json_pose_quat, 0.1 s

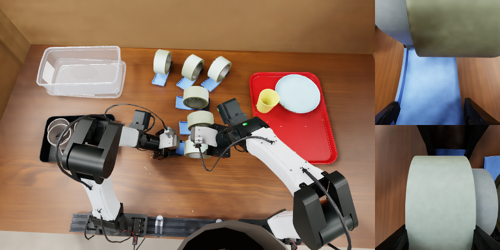R 259 -37 118, 5 49 -87, 100 0 6, 48. L 279 63 16, 2 -84 -55, -100 -3 1, 54. Camera 0 13 908, 39 2 -92, 5 -100 0
{"right": {"position": [0.259, -0.037, 0.118], "rotation": [0.160, -0.680, -0.688, -0.199], "gripper": 0.048}, "left": {"position": [0.279, 0.063, 0.016], "rotation": [0.334, 0.632, -0.612, 0.340], "gripper": 0.054}}

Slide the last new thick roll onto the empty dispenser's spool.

{"right": {"position": [0.271, -0.036, 0.119], "rotation": [0.156, -0.678, -0.688, -0.208], "gripper": 0.004}, "left": {"gripper": 0.014}}
